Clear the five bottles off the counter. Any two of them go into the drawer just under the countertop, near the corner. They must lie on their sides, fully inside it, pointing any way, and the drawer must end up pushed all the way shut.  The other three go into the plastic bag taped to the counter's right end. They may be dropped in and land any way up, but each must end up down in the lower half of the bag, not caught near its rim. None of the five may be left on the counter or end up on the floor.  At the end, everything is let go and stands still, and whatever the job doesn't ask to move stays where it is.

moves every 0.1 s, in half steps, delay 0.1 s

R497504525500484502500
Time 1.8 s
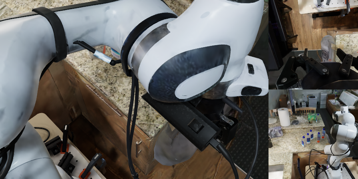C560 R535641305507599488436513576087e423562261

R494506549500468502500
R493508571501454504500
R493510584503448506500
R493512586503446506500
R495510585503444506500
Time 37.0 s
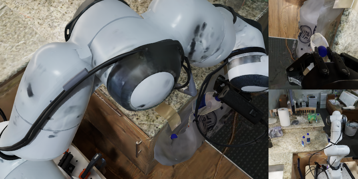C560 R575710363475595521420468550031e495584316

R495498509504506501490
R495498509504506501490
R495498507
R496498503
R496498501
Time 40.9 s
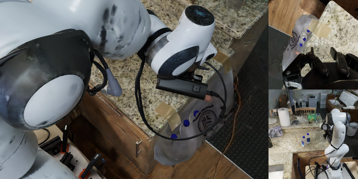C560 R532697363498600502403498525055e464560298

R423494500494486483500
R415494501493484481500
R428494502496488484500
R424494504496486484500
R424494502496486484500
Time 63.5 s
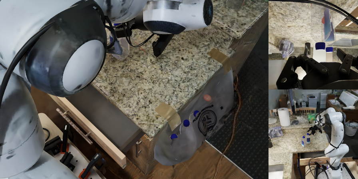C560 R485669415431556546445499417087e467564309

R499490508504502503500
R499494506
hold
hold
hold
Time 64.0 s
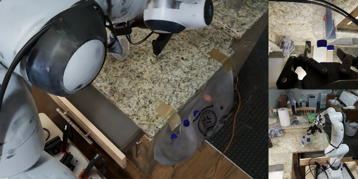C560 R484667416430554547444500417087e467564309

hold
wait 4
R500522500500500500460
R502546502500500500460
R502544502500500500460
R502536502500500500460
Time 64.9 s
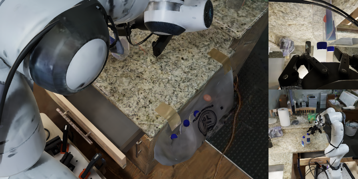C560 R484670416429553547444500417071e467565310

R504520503500500498460
R505506505500502498460
R505500505500502498460
R505498505500502498460
R501460496495500491468
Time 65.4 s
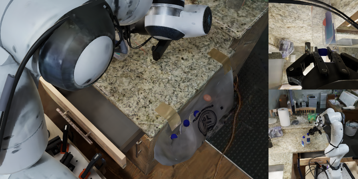C560 R484673416429552547445499417031e468566312

R498420488488500483468
R492412469476498473468
R484414454467498464490
R476436443464498458490
R469458437462498455490
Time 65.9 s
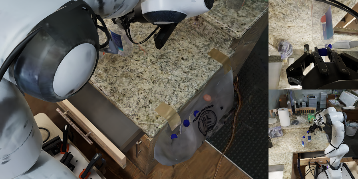C560 R485664415433562541446498416031e464563306

R465480432460498455490
R464492430460500455490
R462500430462500455490
R462504430462500455490
R457512431464500454490
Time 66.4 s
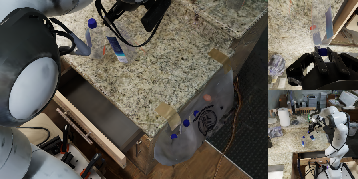C560 R480658405452585521449492414031e454558295

R453518432464500454490
R445532435468500456490
R439542437470500458490
R449538448477502467490
R452544454480502470490
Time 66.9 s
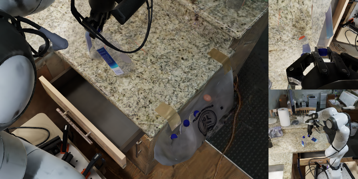C560 R468663394477597497449485415031e447557290

R452550458484502474490
R450556458484502472490
R462544469489502477490
R458548473491502481490
R457554478492502483490
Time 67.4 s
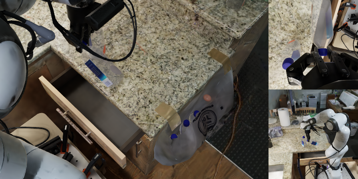C560 R457672388490598486448483416031e445557290

R453566478489502481490
R463556483492500485490
R458558485492500485490
R455560484494500483490
R449566483491500481490
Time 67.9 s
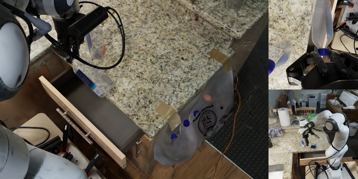C560 R448682384497598479448481417031e444557294

R460554485494500485490
R462560487494502487490
R466566488496502486490
R464576487496502484490
R470562490496500486490
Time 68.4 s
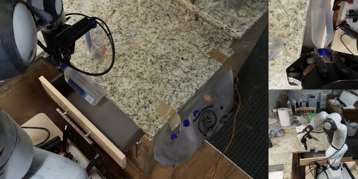C560 R439693381504597475447481417031e445559301

R481570492499500490490
R494578497503500492490
R502592498505500493490
R503574496505500493490
R509578495505496495490
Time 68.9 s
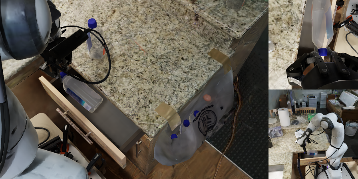C560 R436707380508596475447482417031e447562311

R518582498507490495490
R524582499507486495490
R520578497505474491490
R516570498503462490490
R508554499500454488490
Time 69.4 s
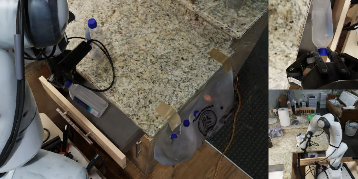C560 R438721379511597478456485411031e450567320

R502540500498450488490
R503528506496448486490
R508524511494446485490
R514524514490446483490
R520526515487446480490
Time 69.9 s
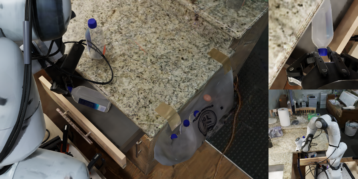C560 R438728379523596482484486402031e449571327

R524526517483452478490
R525524519483458478490
R525522519483464478490
R520514517490474483490
R520512517490476483490
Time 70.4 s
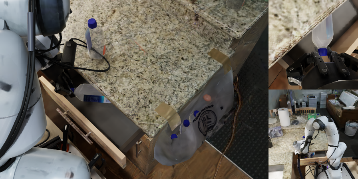C560 R440732380537591482508477403031e446575332

R522512515490476483490
R524512517489474481490
R524514515489474481490
R520510513492480485490
R517506510494486489490
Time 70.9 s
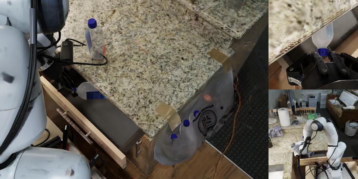C560 R441735382544588482517472406031e445579336

R515500510497492490490
R515498508499494492490
R515496508499494492490
R515496506499494492490
R511498505499496494490
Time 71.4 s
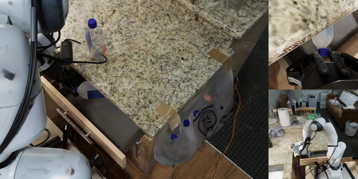C560 R442736383547586481520469407031e444580338

R506498503
hold
hold
hold
hold
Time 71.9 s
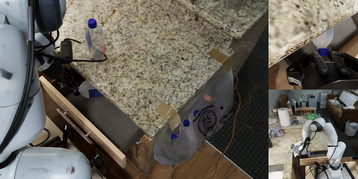C560 R443735383549585482521468408031e443580338

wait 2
R495464491500500500540
R491426481500500500540
R480384468500500500540
R469352452500500502540
R471334462505506509540
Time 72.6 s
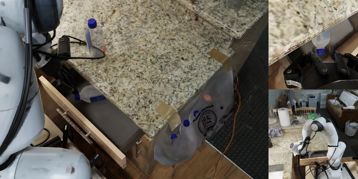C560 R442728383550585482521467408051e443576333

R478330475509510519532
R495340507514518528523
R508352531517522536515
R515364549518526542506
R512372559518528546500
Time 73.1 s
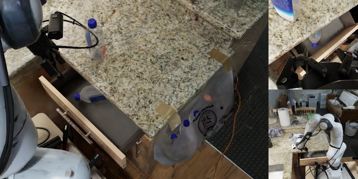C560 R437701386537591483517475405088e442563312

R505378570520528546500
R500380579522526545500
R499380581522526545500
R496378579520528546500
R498378577518528546500
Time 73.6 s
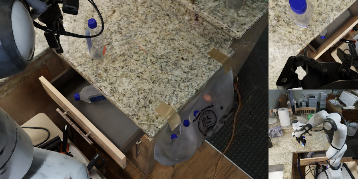C560 R438679400507599491506490401087e444559300

R500378577518528546500
R504386574518528546500
R507396570516528546500
R512414559516526546500
R517430552516526546500
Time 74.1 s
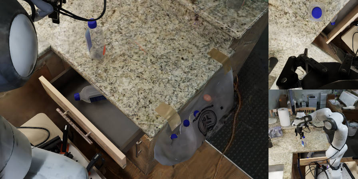C560 R439658414478598504489502401087e446558297

R526450541516528546500
R531466532515528549500
R539486521515528549500
R544502512514528547500
R551526501514530547500
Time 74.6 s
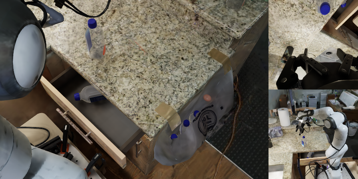C560 R443650422453586519472506404087e449558297

R556540493514530547500
R560556484514530545500
R562562478513528539500
R551556477510524533500
R542548478508518527500
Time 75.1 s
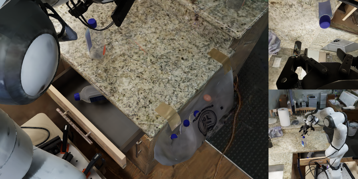C560 R452656421437570534457505410087e452559299

R532536482507516521500
R526528486506514517500
R522522487506512515500
R520518487504510514500
R521516489504510512500
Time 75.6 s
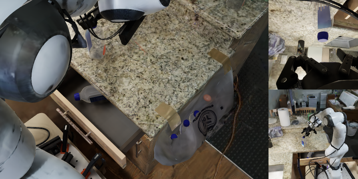C560 R458664418432560542449502414087e456560302

R521516489504510512500
R519516489504510512500
R519516489504510512500
R517514490501508510500
R515510492501506506500
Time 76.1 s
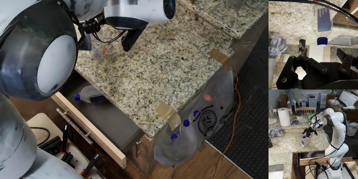C560 R460667417430555545447501415087e458560303

R511506494501506504500
R509502495501506504500
R508500497501506504500
R508500497501506504500
R507500495501506504500
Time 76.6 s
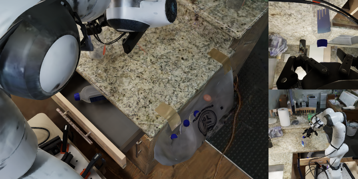C560 R461667417430554546446500416087e458561304

R505502495
R501500496
hold
hold
R496498501
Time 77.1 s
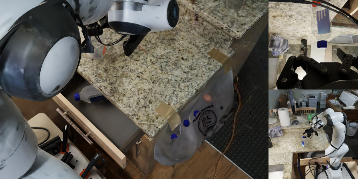C560 R462668416430553547444499417087e459561304

hold
hold
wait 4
R504522499500500498460
R506544499500500498460
R506544501500500500460
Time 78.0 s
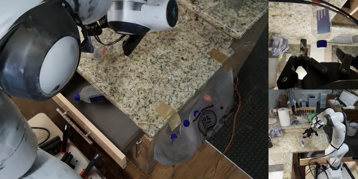C560 R462668416429553547444500417080e459561304

R506540503500500498460
R507530507500500498460
R507520509500500498460
R507514509500502498460
R507514509498502498460
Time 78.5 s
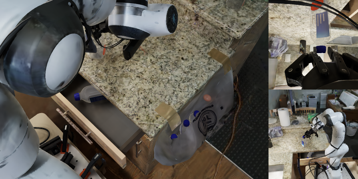C560 R462672415429552547445500417035e459561305

R501478496493500491468
R496440482486498486468
R486442457474496473468
R477448436467496464490
R469468419462498459490
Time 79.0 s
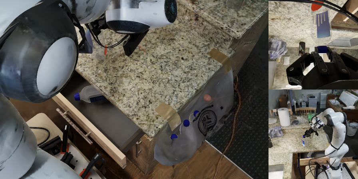C560 R462669414431558544446499416031e458560303

R464490408462498457490
R466508400460498457490
R470518399460498457490
R478524398462500455490
R481526402462500455490
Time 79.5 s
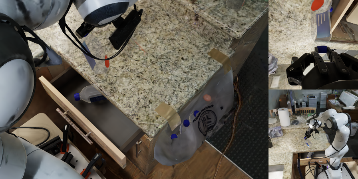C560 R456668400449583522449492414031e447557289

R485532401464500454490
R487536401464500454490
R493544402466500454490
R498550406468500454490
R502538425475502463490
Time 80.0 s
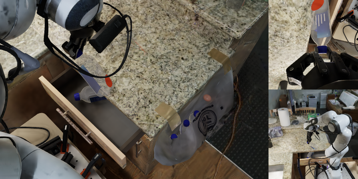C560 R452677383473596499450485415031e441556283

R507542430479502466490
R513546432479502466490
R517552433479500466490
R518562435482500468490
R521570443484500470490
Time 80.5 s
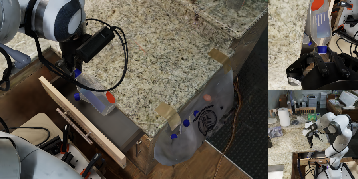C560 R451686371491598485449482416031e438557282

R521578445484502472490
R519560459489502477490
R520566471494502483490
R524572481498502486490
R528582482498502488490
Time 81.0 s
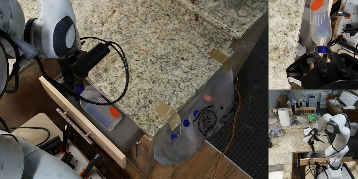C560 R453699362505597476448482417031e440557288

R522568485499502490490
R519574491501498494490
R520580499503494496490
R523586503505492495490
R520586501503478496490
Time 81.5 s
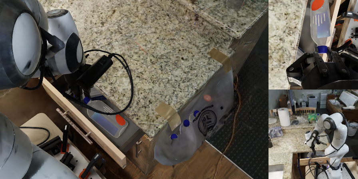C560 R457714359510597477450485415031e447559300

R516582500503466494490
R512564500499456492490
R506546503499452490490
R505532509496452486490
R508524515496450484490
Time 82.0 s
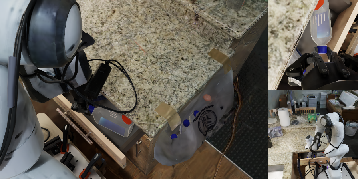C560 R459727358518596480473486405031e456564313

R513522519491450481490
R519524520487450480490
R523526521485456478490
R525526523485462478490
R527522523485468478490
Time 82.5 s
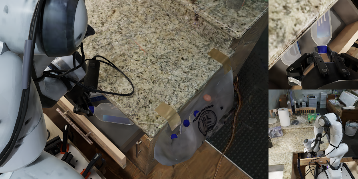C560 R459731359532593483502481402031e457567319

R525516521490478483490
R525514519490480483490
R527514519490478483490
R527514519490474483490
R527516519490474483490
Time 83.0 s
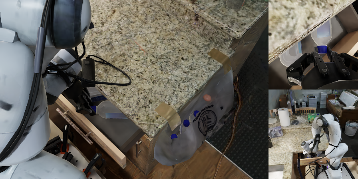C560 R461733361542589481514473405031e457571325

R524512517492480485490
R522508515494488489490
R518504514497492492490
R518502514499494494490
R518500512499494494490
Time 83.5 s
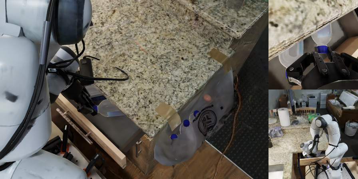C560 R462735362547586481520469407031e456573329

R517500510499494494490
R515500506499496494490
R509500505
R504498503
hold
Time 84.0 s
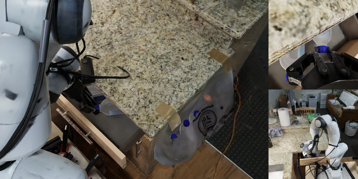C560 R464736363549585482522468408031e456574330

hold
hold
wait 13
R495460491500500500518
R488422483500500500518
R453394496500500500518
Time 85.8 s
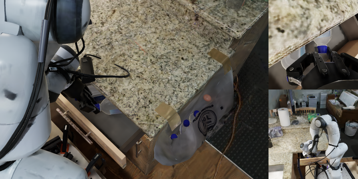C560 R464735364550585482521468408031e456574330

R425380514500498500512
R401382529500494502500
R386392537501490504500
R388426535503480508500
R393456532506470513500
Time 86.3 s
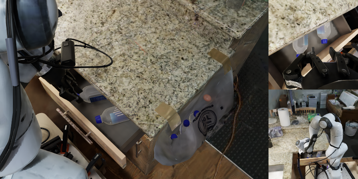C560 R449715368550585485521471407049e446564314

R418482523504470514500
R419504513505466520500
R414518507505460526500
R405528500508454529500
R402530495508450531500
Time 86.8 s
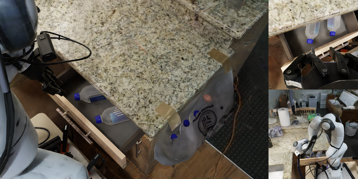C560 R434712372545589496538477411049e442562309

R429522493505462524500
R434530493507464521500
R431542499509464519500
R433546499509468519500
R442570502508478513500
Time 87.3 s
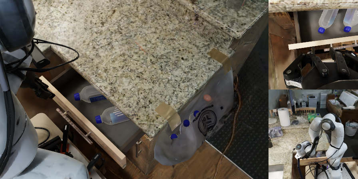C560 R420717372532594513564489424049e441562310

R450590507507486509500
R457596514505492505500
R472600530508496499500
R492602545513500490500
R498586545513500490500
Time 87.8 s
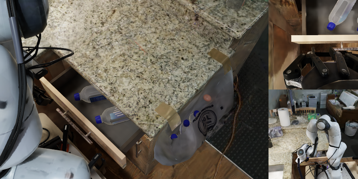C560 R416727372530593523571494430049e442568321

R513566553516502486500
R530544561518502483500
R536528562520502483500
R552520572523502479500
R561518581525502476500
